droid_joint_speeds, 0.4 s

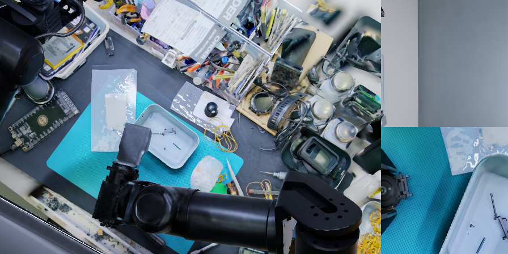R joints -56 -17 117 -108 -134 -3 -70, 168 25 12, 0 0 -100, 25 -97 0, 51. L joints 0 10 0 -117 10 43 -6, 558 228 230, 94 -15 -30, -15 -99 2, 107. Camera 214 -90 1010, 14 8 -99, 49 -87 0

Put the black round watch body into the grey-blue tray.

[-0.02, -0.01, -0.03, -0.06, -0.02, -0.02, -0.06, 0.65, 0.00, 0.00, 0.00, 0.00, 0.00, 0.00, 0.00, 0.00]
